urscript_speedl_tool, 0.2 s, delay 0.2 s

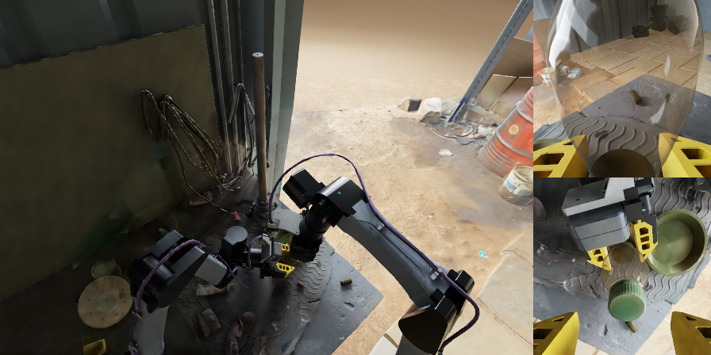R 96 625 361, -18 97 16, 27 -11 96, 55. L 83 758 378, 99 11 -2, -3 8 -100, 40. Camera 867, 1 73 69, 100 -2 0

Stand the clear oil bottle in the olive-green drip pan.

speedl(in_tool([-0.137, -0.004, 0.087, 0.00, 0.30, 0.37]), a=5) # right
rq_move(114) # right
speedl(in_tool([0.000, 0.000, 0.000, 0.00, 0.00, 0.00]), a=5) # left
rq_move(201) # left
